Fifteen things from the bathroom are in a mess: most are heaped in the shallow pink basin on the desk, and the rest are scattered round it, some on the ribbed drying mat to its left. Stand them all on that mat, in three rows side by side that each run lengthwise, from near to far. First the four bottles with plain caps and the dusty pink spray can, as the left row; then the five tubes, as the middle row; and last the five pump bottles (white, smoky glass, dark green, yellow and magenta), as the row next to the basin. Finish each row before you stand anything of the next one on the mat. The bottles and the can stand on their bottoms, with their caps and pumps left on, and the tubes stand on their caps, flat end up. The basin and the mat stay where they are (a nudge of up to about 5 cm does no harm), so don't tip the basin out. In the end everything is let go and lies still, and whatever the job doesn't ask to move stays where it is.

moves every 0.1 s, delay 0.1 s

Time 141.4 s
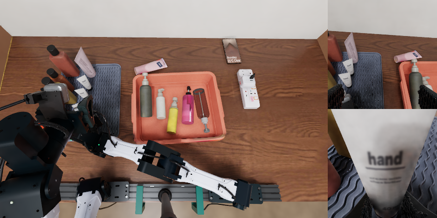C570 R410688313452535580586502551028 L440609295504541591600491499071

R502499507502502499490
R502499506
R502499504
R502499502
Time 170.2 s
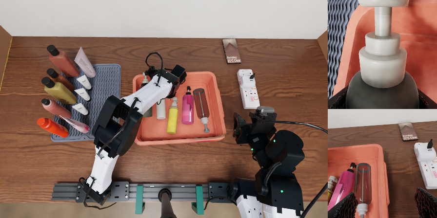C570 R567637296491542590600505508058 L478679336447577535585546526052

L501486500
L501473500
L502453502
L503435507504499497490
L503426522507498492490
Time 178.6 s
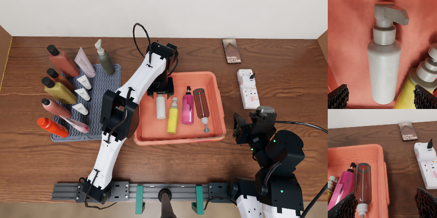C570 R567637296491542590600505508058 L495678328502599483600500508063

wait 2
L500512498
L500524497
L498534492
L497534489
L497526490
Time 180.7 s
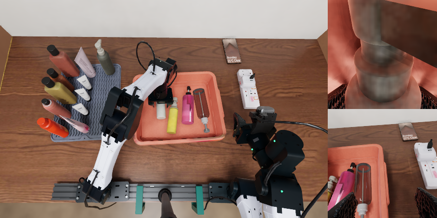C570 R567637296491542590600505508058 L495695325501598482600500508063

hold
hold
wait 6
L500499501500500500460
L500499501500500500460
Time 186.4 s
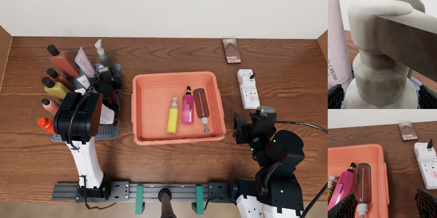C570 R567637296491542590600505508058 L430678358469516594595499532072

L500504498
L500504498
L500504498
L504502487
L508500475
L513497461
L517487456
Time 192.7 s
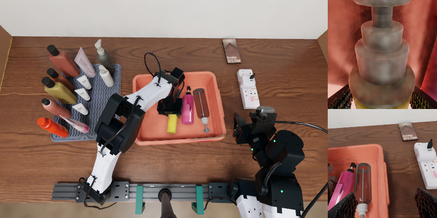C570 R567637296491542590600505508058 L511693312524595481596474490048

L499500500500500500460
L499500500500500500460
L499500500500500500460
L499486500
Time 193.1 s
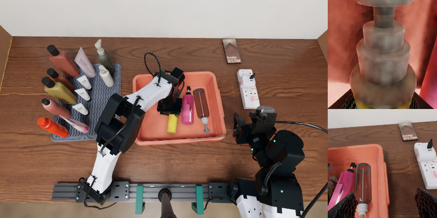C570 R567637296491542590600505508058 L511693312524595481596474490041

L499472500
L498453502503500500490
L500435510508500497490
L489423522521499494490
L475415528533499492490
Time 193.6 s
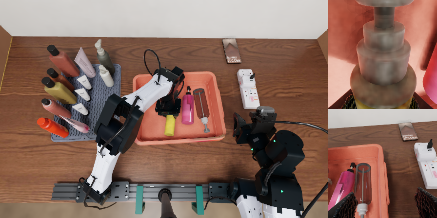C570 R567637296491542590600505508058 L508687309519595476597479491041

L454414529541497495490
L437421528544495500490
L428431526544492505490
L424437525544490508490
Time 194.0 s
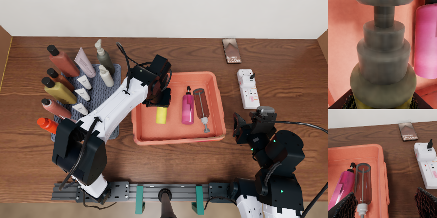C570 R567637296491542590600505508058 L495663317525595518596477487041

L420445525545487512490
L416451525545483514490
L414468522543479516490
L413483520540476517490
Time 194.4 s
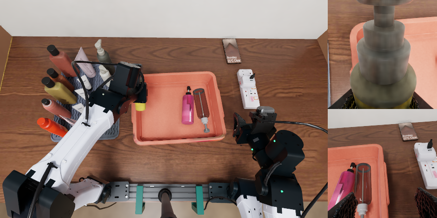C570 R567637296491542590600505508058 L473649325514575564599488494041

L421501516533476516490
L428511513528476515490
L439517511523478512490
L446523512519479510490
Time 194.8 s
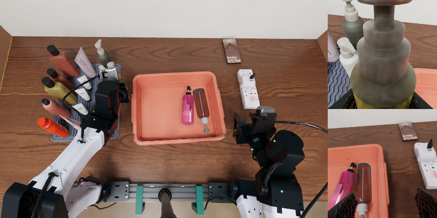C570 R567637296491542590600505508058 L450651332488542590599496515041

L453532511514480509490
L457533510512481508490
L466531507509485506490
L473528504506488505490
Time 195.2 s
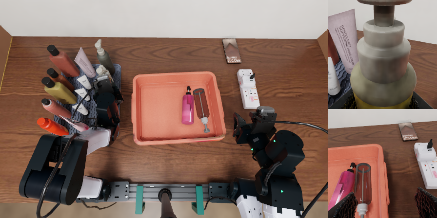C570 R567637296491542590600505508058 L438662337470522593595497532041

L482524501503492504490
L488521501502495503490
L491513501501496503490
L492508501501497503490
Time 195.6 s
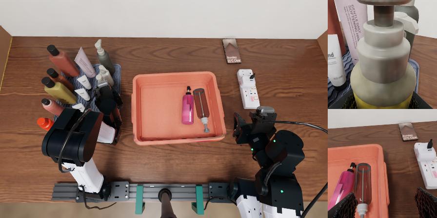C570 R567637296491542590600505508058 L434673337464519591593498537041

L492499502502497502490
L493499502501497502490
L493499501500497502490
L493499501500497502490
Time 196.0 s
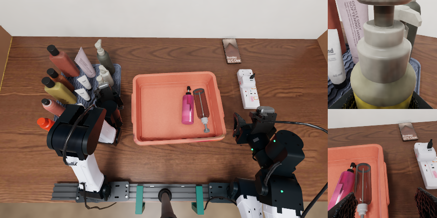C570 R567637296491542590600505508058 L434675337463517591593498538041

L493499501500497502490
L493499501500497502490
L493499501500497502490
L494499501500497502490
L494499501500497502490
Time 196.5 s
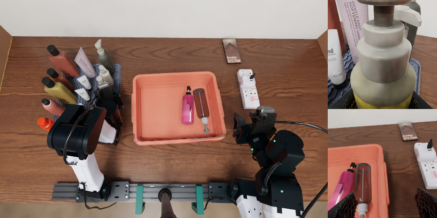C570 R567637296491542590600505508058 L434675337463517591593498537041

L494499501500497502490
L495498501
L496498501
L498498501
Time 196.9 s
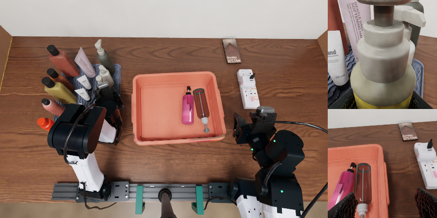C570 R567637296491542590600505508058 L433675337461517591592499539041

hold
hold
hold
hold
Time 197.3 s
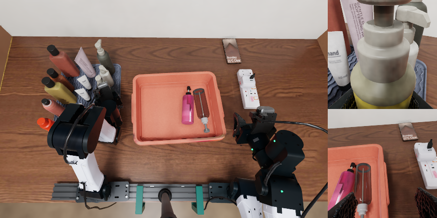C570 R567637296491542590600505508058 L432675337460517590591500541041

hold
hold
L502499500
L502499500
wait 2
L502499500500501499534
L502499500500501499534
L502499500500501499527
L503498501
L503498501
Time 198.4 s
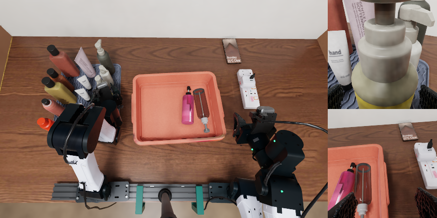C570 R567637296491542590600505508058 L431675337459517590591500541073

L503497501
L503497501
L508494489
L512493478
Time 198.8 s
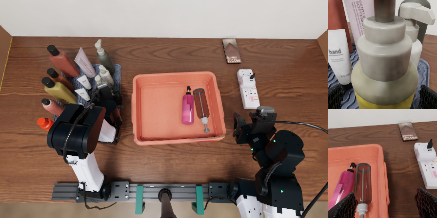C570 R567637296491542590600505508058 L431675337459517590591501541073

L516493463
L518494456
L510488463499500499500
L502483472497499498500
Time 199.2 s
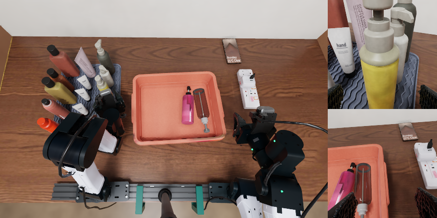C570 R567637296491542590600505508058 L437672327462518591592501538073

L497475482495501497500
L497471488494503496500
L510474493492510495500
L522477499489515494500
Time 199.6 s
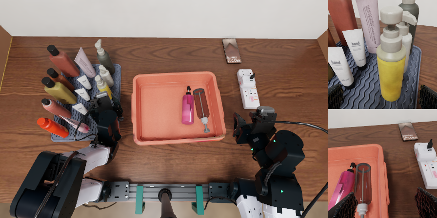C570 R567637296491542590600505508058 L436666319463529588593505537073

L544480505485522491500
L558482507481527489500
L574488508477530486500
L584492507474532484500
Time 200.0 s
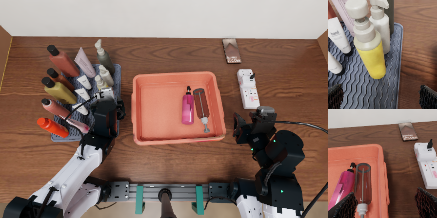C570 R567637296491542590600505508058 L446663318481554582598508517073

L589498507470530483500
L590506505465528483500
L592510505463525482500
L592512504462522481500
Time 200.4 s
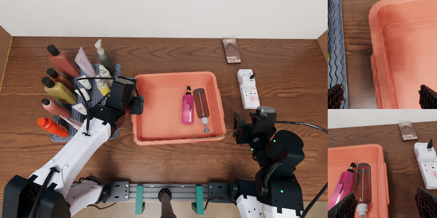C570 R567637296491542590600505508058 L470663320511582556599495488073

L590514503460517481500
L587515502458514482500
L581515502459510483500
L576515501461506483500
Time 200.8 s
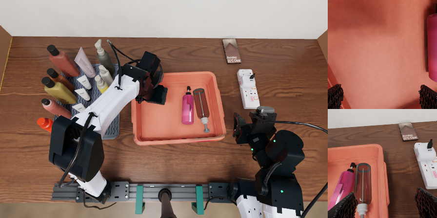C570 R567637296491542590600505508058 L495668322529595508594473479073

L566514500466503485500
L558513499470501486500
L545511499477500489500
L535510499483499491500
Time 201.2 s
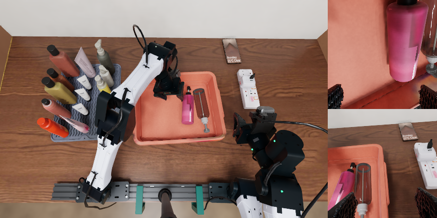C570 R567637296491542590600505508058 L512672323539588473590457489073

L524508498490499493500
L517507497494499495500
L512507495495500497500
L510508495496500498500
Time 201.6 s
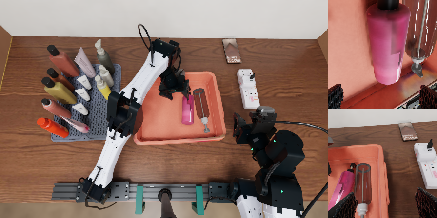C570 R567637296491542590600505508058 L517672324544584467587452493073

L509511495495500498500
L508512494495500499500
L506511495495500499500
L504508497
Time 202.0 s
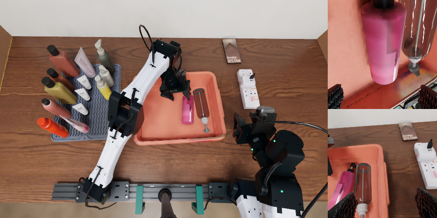C570 R567637296491542590600505508058 L518673323545582465587450494073

L502503499
hold
hold
hold
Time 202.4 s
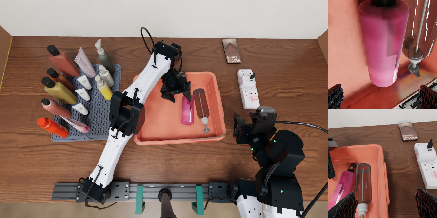C570 R567637296491542590600505508058 L519674323546581463586450496073

L504508496
L508517493
L511519487
L513512486
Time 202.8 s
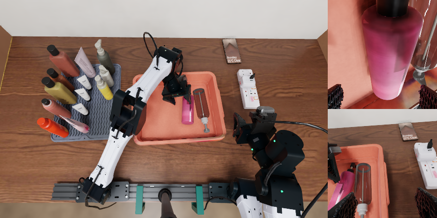C570 R567637296491542590600505508058 L521682322545581462587450496073

L513505487
L513500489503499499500
L510497492503499499500
L507496494
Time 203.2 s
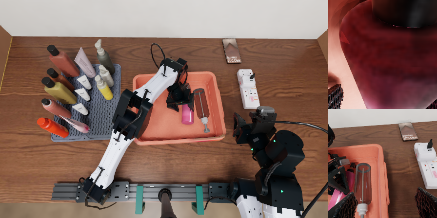C570 R567637296491542590600505508058 L525690317544581461587450496073

L504495496
L503497496
L502497496
L502497496
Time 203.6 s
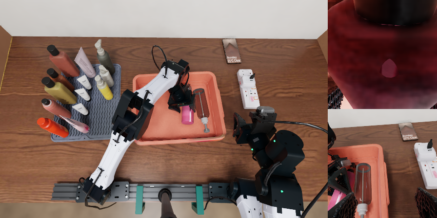C570 R567637296491542590600505508058 L527691317546581463586450497073

L501497496
L501497496
L500497496
L500497496
L500497497
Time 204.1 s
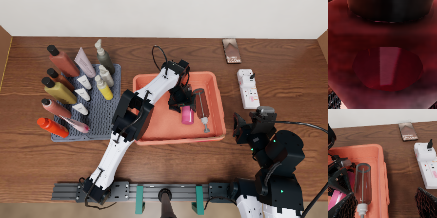C570 R567637296491542590600505508058 L527691316546581463586449497073

L499497500
L498497502
L498497502
L498497502
L498497502
L498497502
L498497502
L499497502
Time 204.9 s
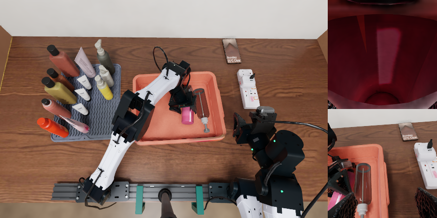C570 R567637296491542590600505508058 L528691315545581463586450496073

L500497502
L500497502
L501497502
L501497502501500500460
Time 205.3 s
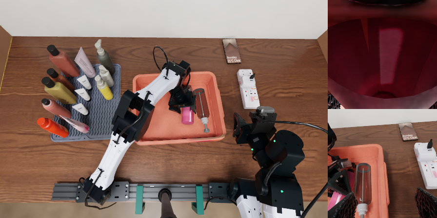C570 R567637296491542590600505508058 L527691316545582463587451496073

L501497502501500499460
L501498502501500499460
L501498501500500499460
L501498500500500500460
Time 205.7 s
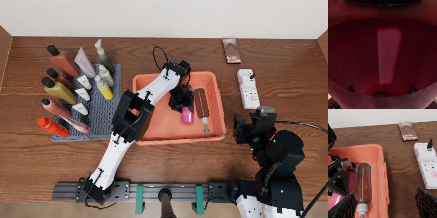C570 R567637296491542590600505508058 L527690316544582463587451496053

L499486499
L495475498
L491458496
L490444496504500497490
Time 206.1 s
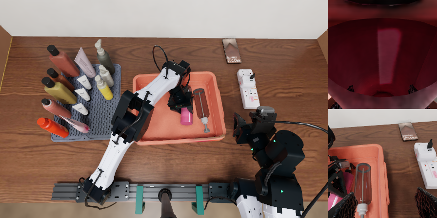C570 R567637296491542590600505508058 L526688314542582462588453496053

L477444501514499496490
L462451505522499497490
L442460506530496501490
L430466507536494504490
